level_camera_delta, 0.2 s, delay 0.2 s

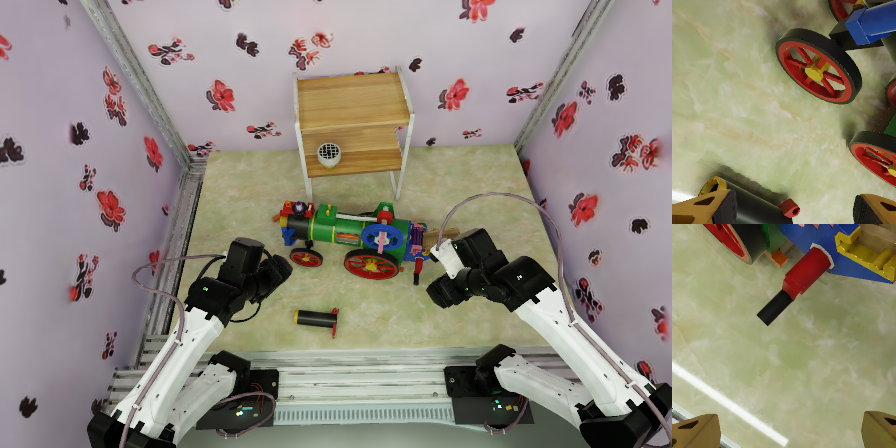R 236 782 320, -23 91 36, 81 -3 58, 60. L -158 794 345, 29 81 51, 72 -54 45, 51. Camera 961, -2 85 53, 100 2 0

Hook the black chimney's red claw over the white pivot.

R500506498499495498501 L514539465475482476499
